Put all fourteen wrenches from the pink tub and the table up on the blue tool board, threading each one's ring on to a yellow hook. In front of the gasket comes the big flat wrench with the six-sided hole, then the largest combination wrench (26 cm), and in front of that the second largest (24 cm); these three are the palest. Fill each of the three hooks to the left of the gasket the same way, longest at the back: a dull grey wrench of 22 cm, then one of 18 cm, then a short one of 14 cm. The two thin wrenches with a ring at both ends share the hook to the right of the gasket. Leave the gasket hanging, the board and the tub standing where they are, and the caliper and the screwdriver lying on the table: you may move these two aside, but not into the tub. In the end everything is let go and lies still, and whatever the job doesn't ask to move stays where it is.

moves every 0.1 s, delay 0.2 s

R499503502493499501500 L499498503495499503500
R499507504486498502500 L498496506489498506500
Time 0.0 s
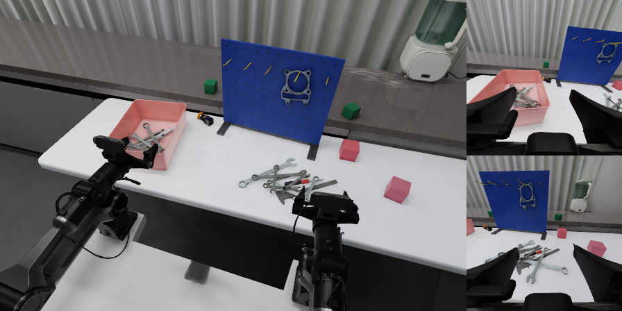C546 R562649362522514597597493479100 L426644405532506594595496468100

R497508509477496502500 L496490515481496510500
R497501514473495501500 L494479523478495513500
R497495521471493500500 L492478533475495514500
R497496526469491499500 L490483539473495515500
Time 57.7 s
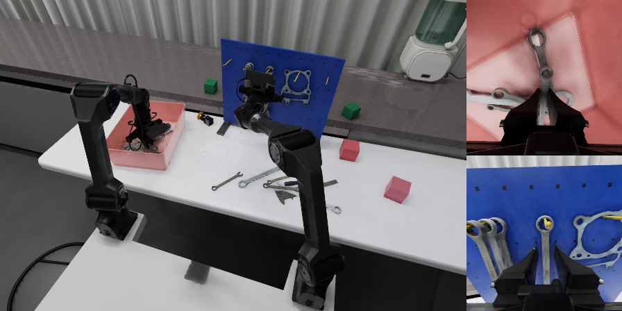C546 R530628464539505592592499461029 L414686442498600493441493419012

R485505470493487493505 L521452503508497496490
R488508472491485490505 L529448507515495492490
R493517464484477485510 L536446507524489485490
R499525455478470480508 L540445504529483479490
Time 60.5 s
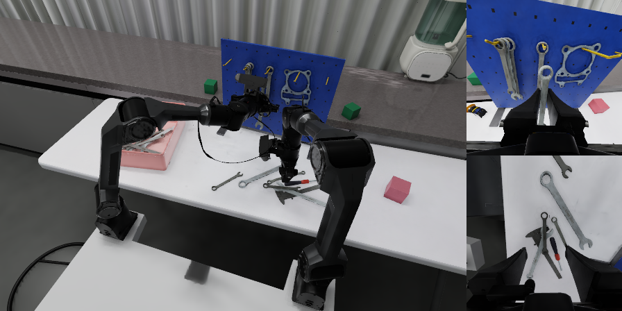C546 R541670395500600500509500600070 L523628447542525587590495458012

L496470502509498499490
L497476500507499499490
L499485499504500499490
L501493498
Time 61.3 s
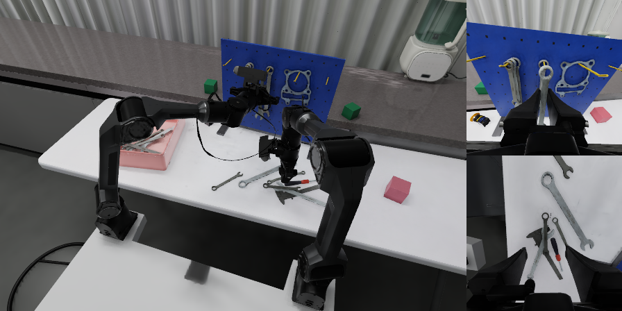C546 R541670395500600500509500600070 L523619448541517590591497459012

hold
R500513502502500500470 L503504505
R500526504503500500470 L506506510500499500490
R499538504503500500467 L507506514500498500490
R499544504503500500483 L507507517500498500490
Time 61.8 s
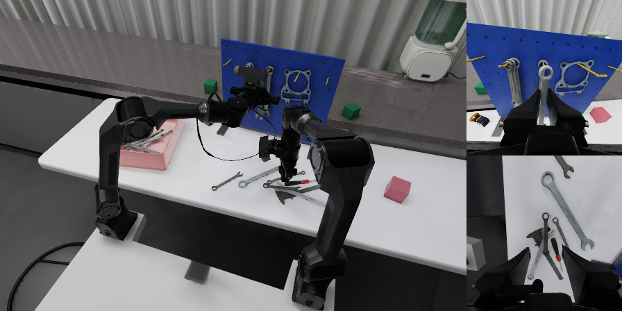C546 R541673395500600500508500600042 L523619448541516590591497459012

R500539504502501500492 L504507516
R501533504 L502507514499498500490
R502525501 L502507512499498500490
R502520498500501499500 L503507511
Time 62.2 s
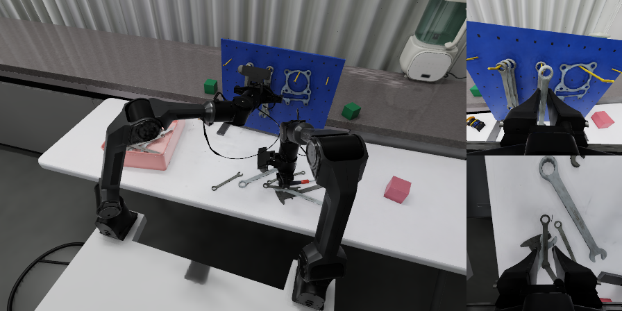C546 R541685396500600501508499600025 L526620452539515591592496461012

R501513498 L504506516501498501490
R501507499 L506505520502497501490
R501504500 L506503523502497501490
R502503500 L505500523503497500490
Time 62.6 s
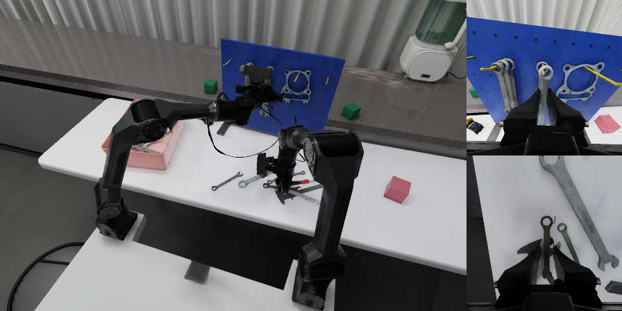C546 R541689395500600500509500600025 L527621457537514592593497463012

R502503500 L502500516
R502503500 L500501509
R501502501 L498500505
L498499503
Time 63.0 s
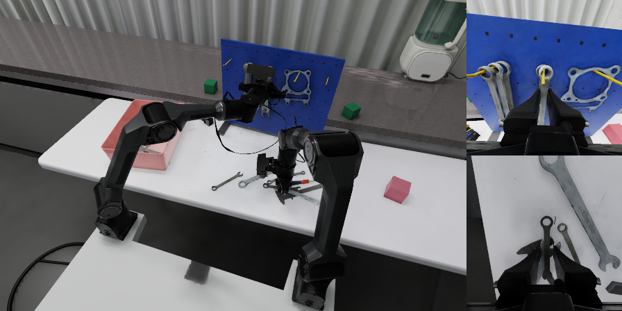C546 R541690395500600501509499600025 L529622462535512593594498465012

L498498503
L498498503
L499498502
hold
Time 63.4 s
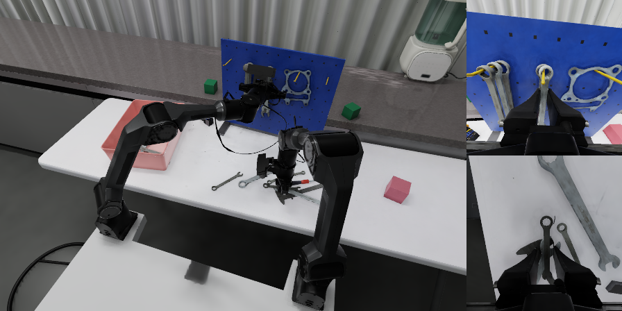C546 R541690395500600501509499600025 L529622462535512593594497465012

hold
hold
hold
hold
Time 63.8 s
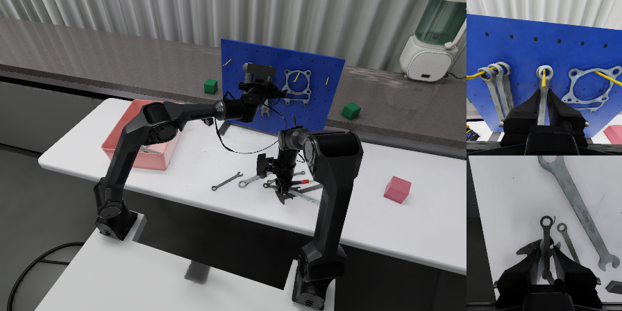C546 R541690395500600501509499600025 L529621462535512593594498465012

hold
R500500499500500500475 L500501500499500500516
R500500499500500500475 L500501500499500500516
R500500499499500500489 L500501500499500500512
R500501499499500500490 L500503500
R500501499499500500490 L500503500
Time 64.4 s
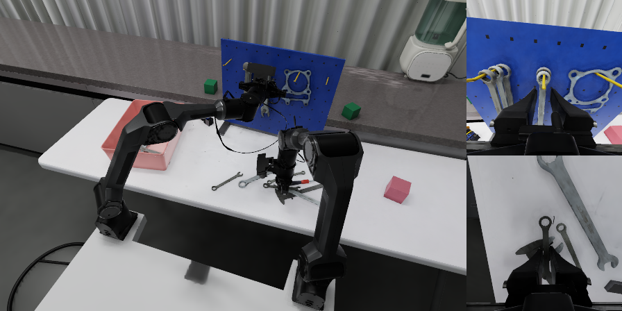C546 R541690395501600502509498600011 L529621462535511593594498465026

R500500499499500500490 L500503500
L500502500
hold
R499495498 L495500487501501500500
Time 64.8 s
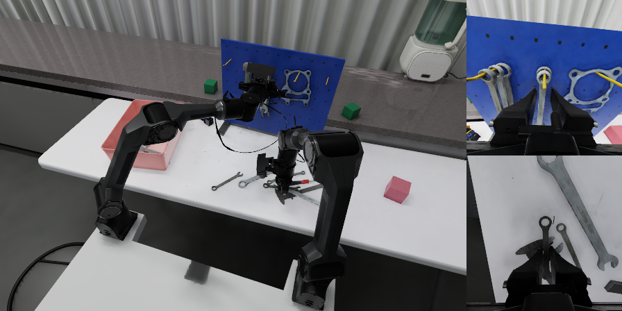C546 R541690395501600502509498600011 L529621462535512593594498465026

R499490498499501501490 L489499474
R496477503506506506490 L482502462500504502500
R492464510514511510490 L480502455500507503500
R490450518526519516490 L464507458499509506500
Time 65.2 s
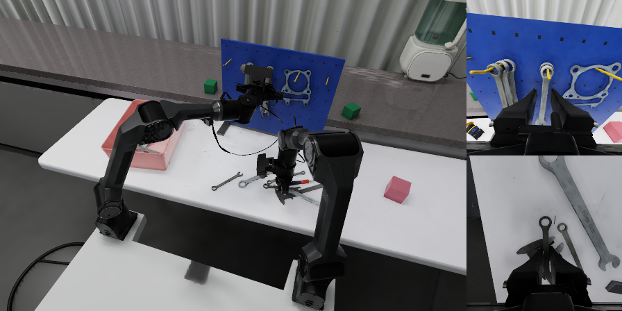C546 R541689394500600500510500600011 L525622457536514592593498464026

R489444526535526521490 L450512463497511508500
R488439533541531524490 L434519470494512507500
R486436538544533526490 L423524476492512506500
R484430544545535527490 L415529484489509504500
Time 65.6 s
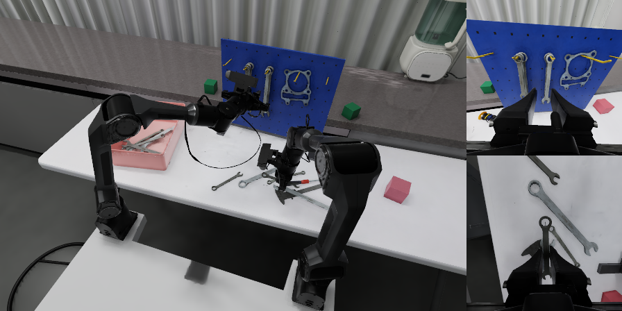C546 R537676397485595528533478592011 L511623443547520586587502452026

R483425549545536528491 L414533487486507503500
R481419555545537529491 L414536490482502503500
R481414559544538530491 L414539493479498504500
R485412562542542531491 L413538495475492507500
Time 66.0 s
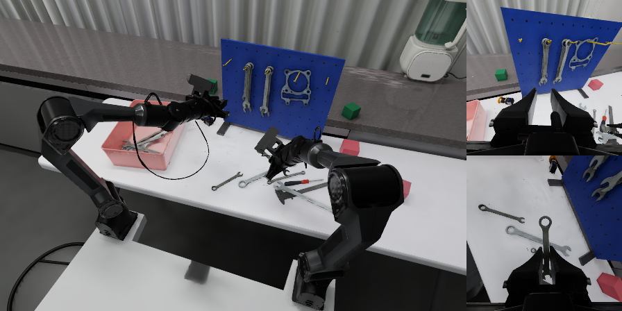C546 R529660408478570568569462562011 L481628437556531577582497442026

R491413563539545530491 L413537496472488509500
R499418563536548528491 L413540495466481516500
R504422560534550528491 L413542495463477521500
R507434552528542523491 L434530499470478518500
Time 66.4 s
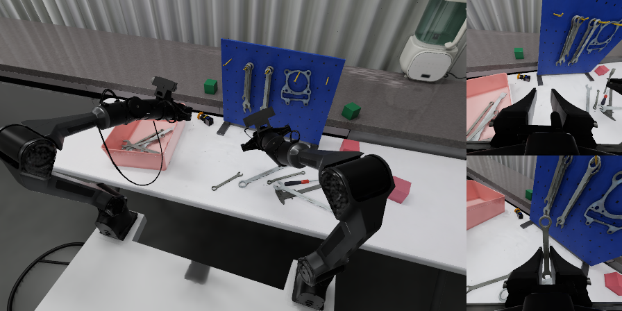C546 R520642426496539592596475515011 L452636433545556570586494449026

R508443544523533519491 L455520502477483513500
R515451535518522510491 L482515505486489505500
R523454529516515504491 L497515507491494500500
R522456517513510500491 L506516508494497497500
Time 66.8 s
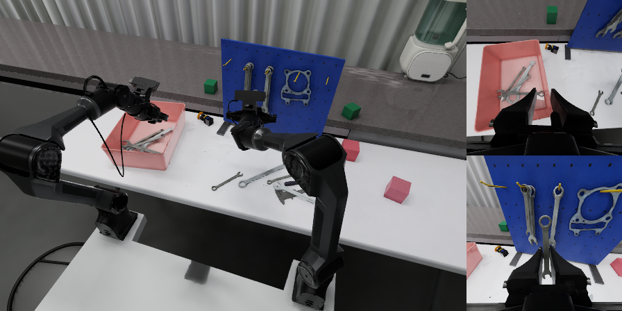C546 R517636443524526594597496476011 L431640431517579559595503468026

R521456509512507499491 L509515509495498496500
R516456503512505498491 L509515509496498496500
R514455501512505498491 L509515509496498496500
R514455501512504498491 L509512508497499496500
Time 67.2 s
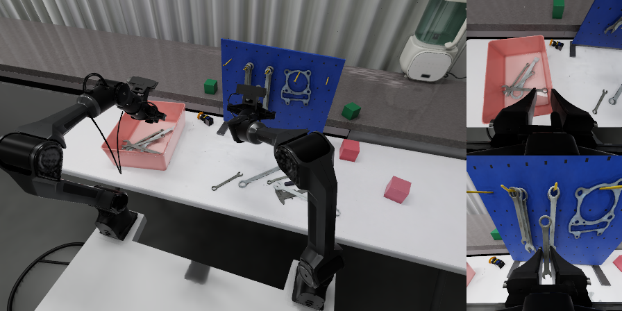C546 R519636447528525593596499472011 L431641431516580558595503470026

R514455500512504498491 L507508505498499497500
R512461500511504498491 L504504502
R509470499508503499491 L502501500
R504484499504501499491
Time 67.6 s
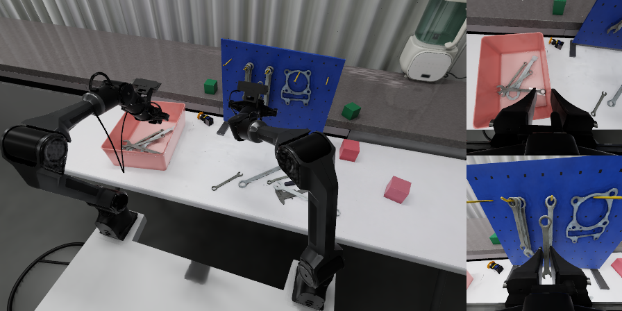C546 R522629447531519593595499469011 L432644433517581556596500471026

R501494499
hold
R499502500
R499502500
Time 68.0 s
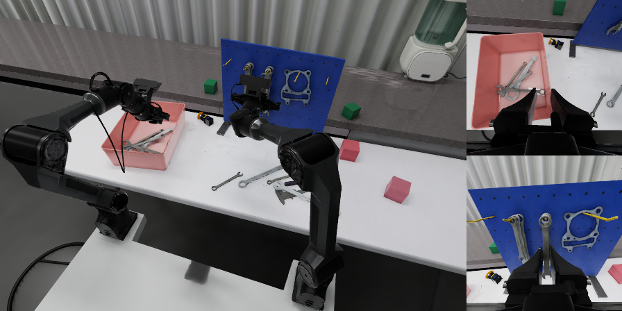C546 R523624447532515594595500468011 L433644433517581556596499471026

R499502500
R499502500
R499502500
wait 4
R501504507500501500491
R502507513
R502507515500502501491
R502505513
R501502511501502501491
R502502510
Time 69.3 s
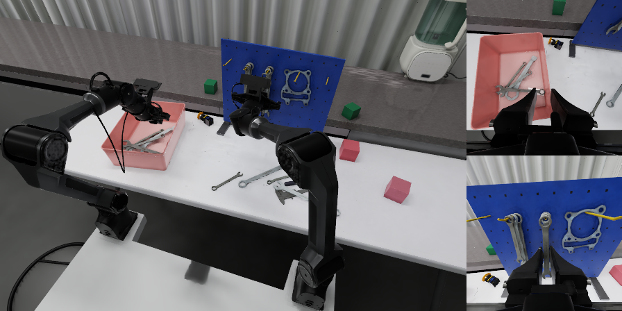C546 R524625450533514593594500466011 L433644433517581556596499471026

R502504509
R503504509500502501491
R502504509
R502503510501502501491
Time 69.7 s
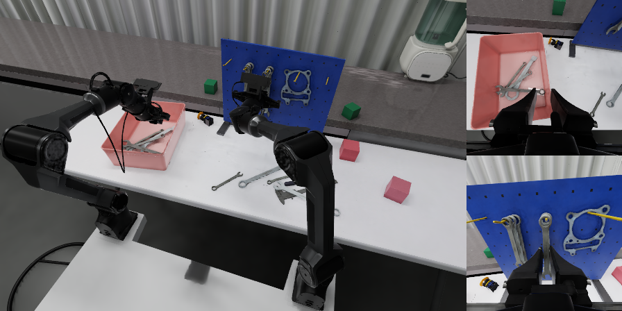C546 R524626453535514593594501465011 L433644433517581556596499471026

R505502512502502501491
R507500515502503502491
R506500512502502501491
R503499507
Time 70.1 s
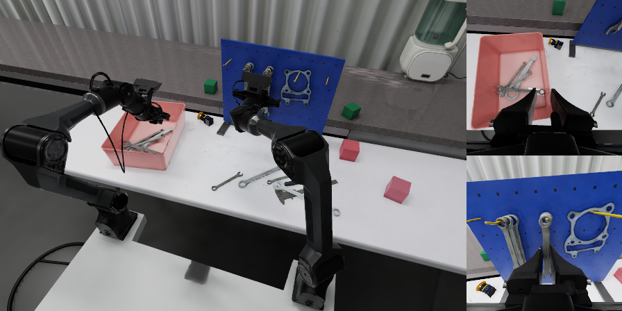C546 R526627457537513592593502463011 L433644433517581556596499471026

R500499502
R499499501
R499499501
R499499501
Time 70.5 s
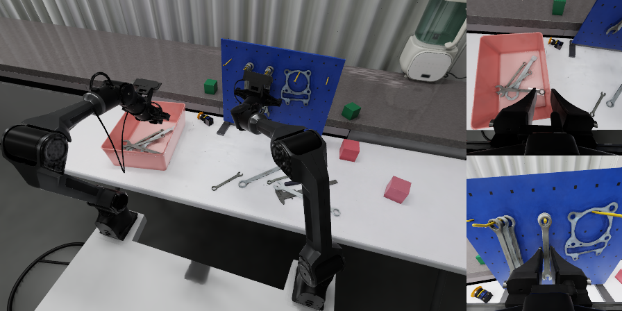C546 R527627458538512592592502462011 L433644433517581556596499471026

hold
hold
hold
R500499500500500500516
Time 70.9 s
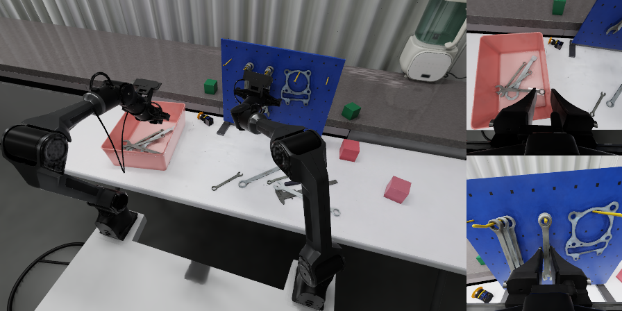C546 R527627458537512592592503462011 L433644433517581556596499471026

R500499500500500500516
R500499500500500500512
hold
hold
hold
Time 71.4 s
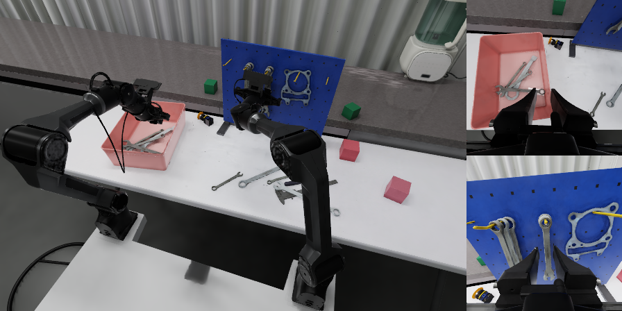C546 R527627458537512592592503462025 L433644433517581556596499471026

R491501488499498500500
R483502476499496499500
R482506462494489492505
R481508453491481485505
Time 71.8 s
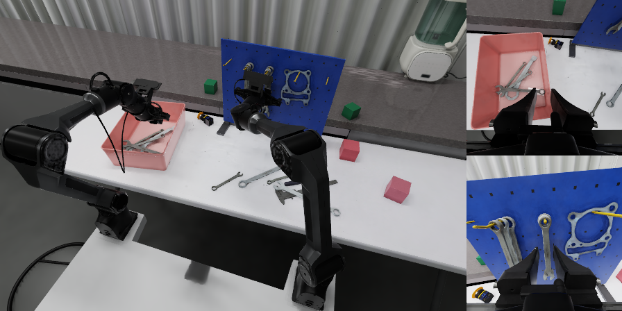C546 R526627456537513592593502463025 L433644433517581556596499471026

R492516452485471476511
R500524454480465470509
R511535456476462465514
R519542457475463463510
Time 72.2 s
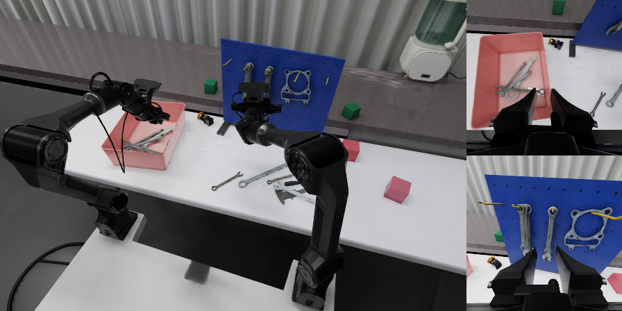C546 R522629441512520597598480492038 L433644433517581556596499471026

R525546460474464463514
R529548463473465464510
R531551465471466465514
R532554466468468467509
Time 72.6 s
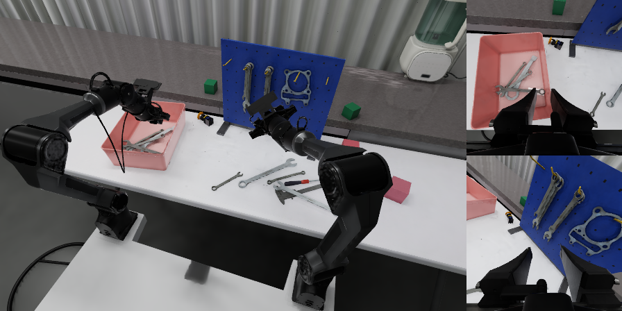C546 R529639428484545588573445541056 L433644433517581556596499471026

R530552470467468469509
R528549473466469472506
R523551476463469475500
R519551476461469477500
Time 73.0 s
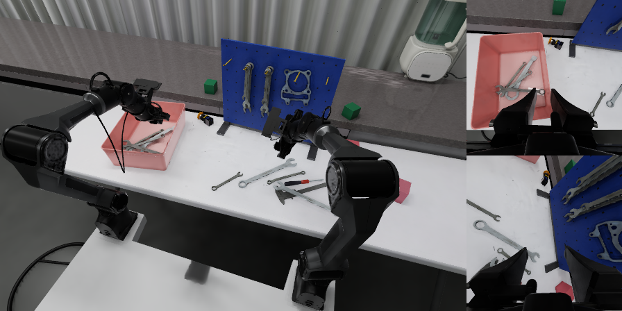C546 R541652417482578560523444580070 L433644433517581556596499471026

R514549477461470480500
R510547477461472482500
R499540481467478488500
R489534484473483494500
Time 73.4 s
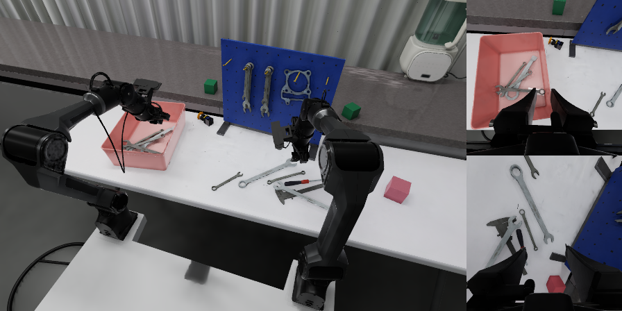C546 R551664413497597523481477595070 L433644433517581556596499471026

R485524486482490500500
R485518486487495503500
R486514485490499505500
R486512485491500505500
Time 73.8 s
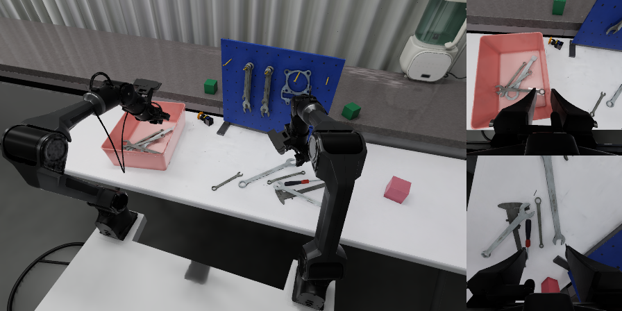C546 R551669413505600508465494594070 L433644433517581556596499471026

R486512485491500505500
R486512485491500505500
R488511487492500505500
R490508491495500504500
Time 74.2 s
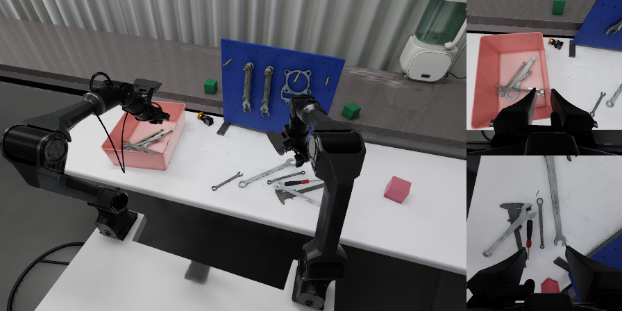C546 R551671412505600505465497594070 L433644433517581556596499471026

R494505494497500503500
R497503496
R499502497
R500501498
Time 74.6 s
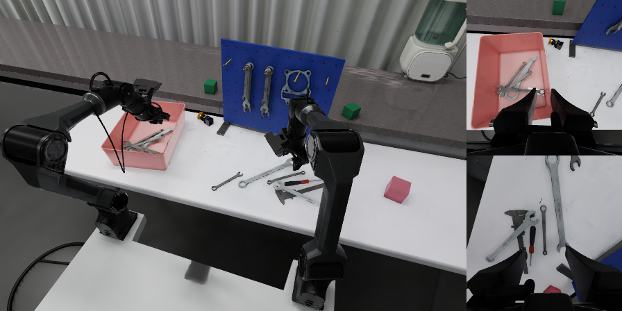C546 R548672410501600502465499594070 L433644433517581556596499471026

hold
hold
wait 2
R500513502500500499470
R500526504501500499470
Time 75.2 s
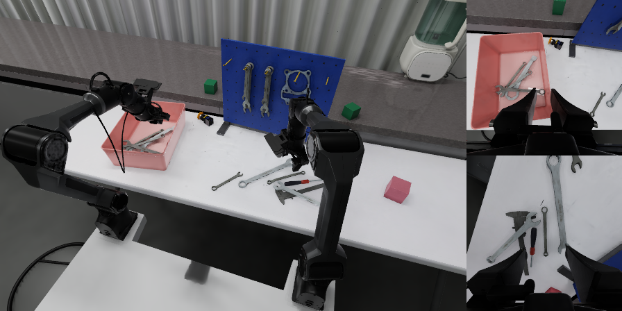C546 R548672409501600501465499594070 L433644433517581556596499471026

R500538505501500499466
R500542506502501499481
R500536506503501499491
R500529506503501499500
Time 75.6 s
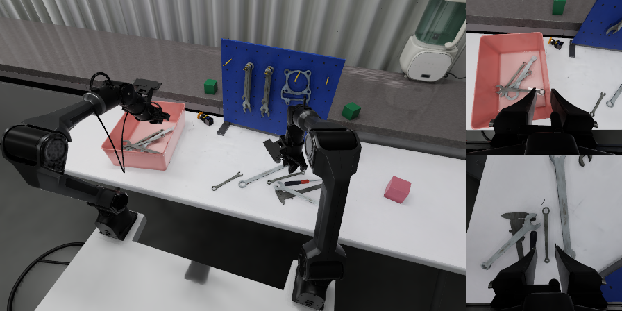C546 R548683409501600499465502594024 L433644433517581556596499471026

R501520504502500499500
R502516502501500499500
R502509501
R502504502
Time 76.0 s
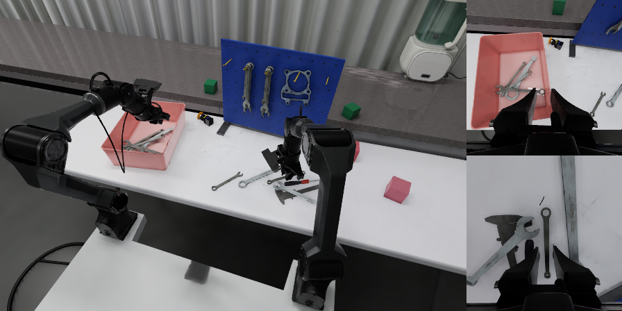C546 R547691409501600498465502594024 L433644433517581556596499471026

R502501504
R502500504
R502500504
R502499503
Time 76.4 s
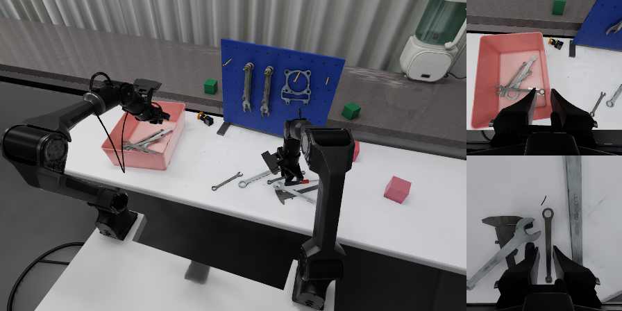C546 R547693408501600498465502594024 L433644433517581556596499471026

R501499502
hold
hold
hold
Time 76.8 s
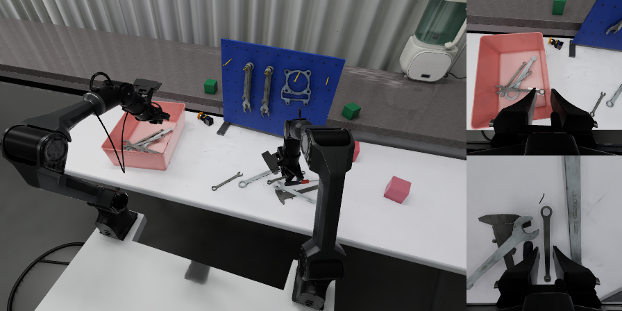C546 R548693409501600499465501594024 L433644433517581556596499471026

R500499501500500500477
R500500500500500500477
R500500500500500500491
R500500500500500500493
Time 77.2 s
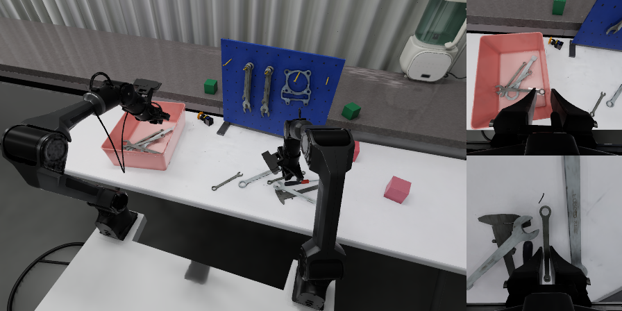C546 R548693409501600499465501594008 L433644433517581556596499471026

R500500500500500500493
R500500500500500500493
R500494500
R500489499500501501493
R499479502504506502493
R498469506509510504493
R498463508516520508493
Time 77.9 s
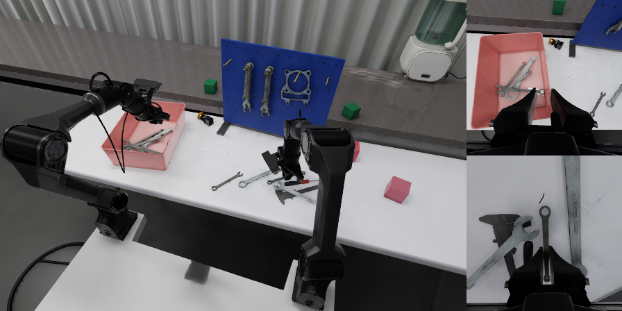C546 R548691409501600500466500594008 L433644433517581556596499471026

R500463507521528511493
R506460510527537515493
R510457514532542518493
R513453518535545520493
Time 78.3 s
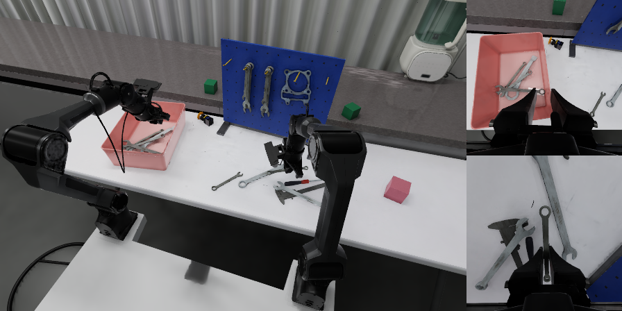C546 R548680409495598518491481598008 L433644433517581556596499471026

R515451521537546522493
R517449523538546524493
R520447525539546526493
R524445526539545527493
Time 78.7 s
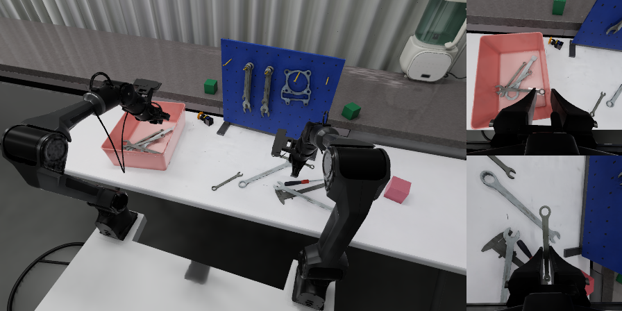C546 R551667411493585553541454579008 L433644433517581556596499471026

R527442527540544528493
R530439528542542530493
R533436527544541531493
R531432527546538531493
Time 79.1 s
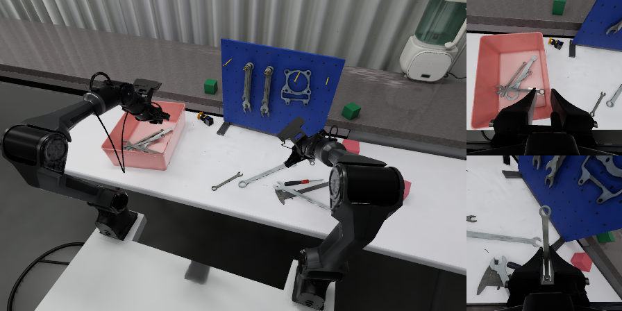C546 R556655416503561579583454533008 L433644433517581556596499471026

R530429525548535530493
R527432525545529526493
R524438524541524522493
R522453527529516512493
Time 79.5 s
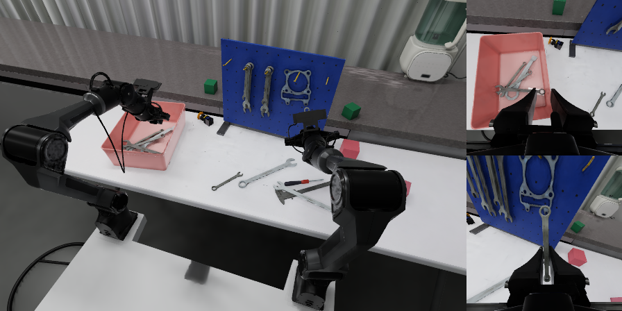C546 R563640422521530593597483484008 L433644433517581556596499471026

R523461530521511505493
R518467523515507499493
R516471514513506497493
R513471508512505496493
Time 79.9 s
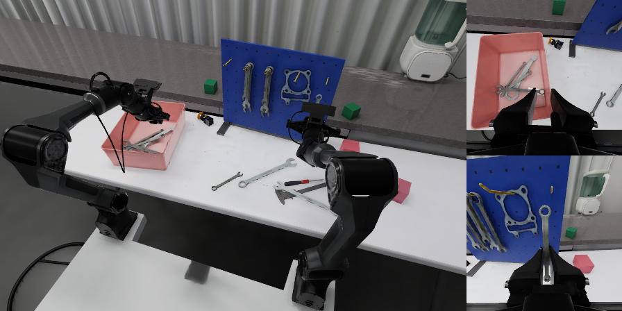C546 R566636429528520594596500471008 L433644433517581556596499471026

R513470507512505496493
R512470506512505496493
R512470506512505496493
R511474504511504496493
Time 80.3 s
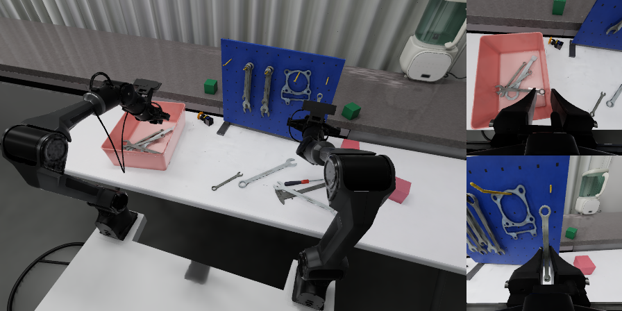C546 R567635430529519594596500471008 L433644433517581556596499471026

R509480502508503497493
R506487501506502497493
R502493501503501498493
R500497500
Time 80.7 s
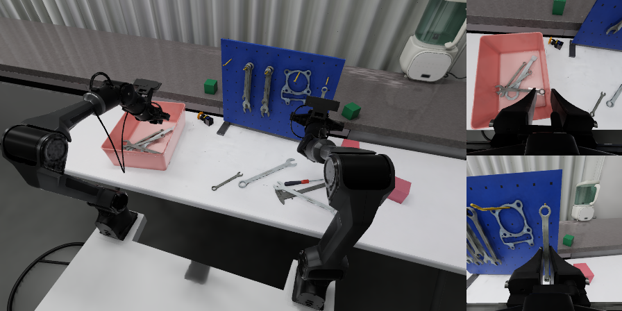C546 R569629431532511594595500468008 L433644433517581556596499471026

hold
hold
hold
R501499506
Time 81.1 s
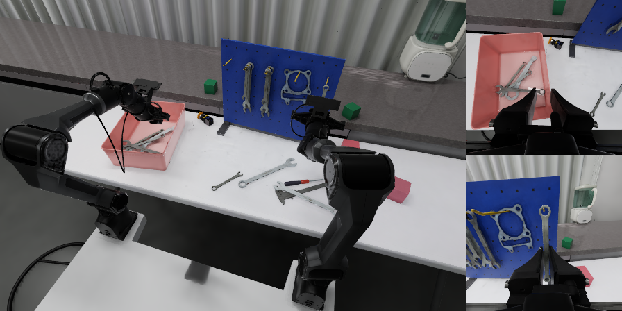C546 R570629431533509594594500467008 L433644433517581556596499471026

R502498513501501500493
R503499514
R504500511
R505500508
R505499507
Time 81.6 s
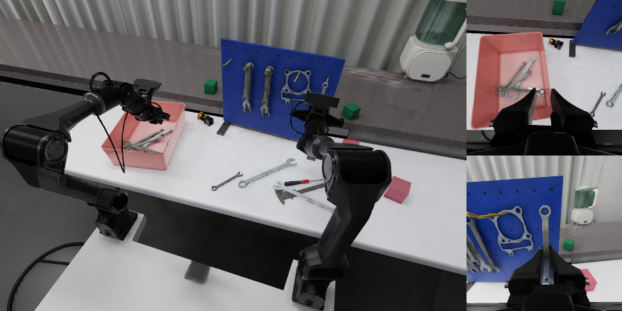C546 R570628436533508594594500467008 L433644433517581556596499471026

R505500507501501500493
R504502507
R504502507
R505500507
